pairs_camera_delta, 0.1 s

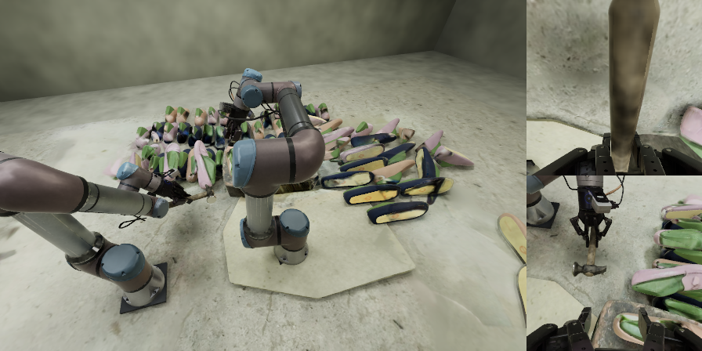R -157 -160 1084, -38 75 54, -34 -65 68, 60. L -356 111 1127, 60 42 69, -35 -64 69, 28. Camera 890, 0 -72 -69

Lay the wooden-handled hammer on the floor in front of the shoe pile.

R: position x=+9 y=-24 z=+7 rotation rx=-0.1 ry=+0.0 rz=+0.0 grip=+1 | L: position x=-24 y=+65 z=+45 rotation rx=-0.4 ry=+0.1 rz=-0.4 grip=-28
